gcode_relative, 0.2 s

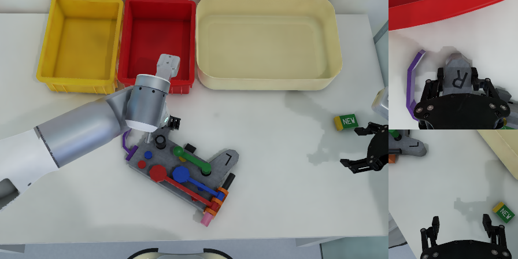R 414 -341 146, 28 50 -82, 87 -49 0, 70. L 502 57 27, 26 -5 -97, -18 -98 0, 41. Camera 162 5 857, 37 -3 -93, 2 -100 3

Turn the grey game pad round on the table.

T2 G91 G1 X-1.7 Y10.1 Z0.0 A0.1 B0.5 C5.4 S0.0
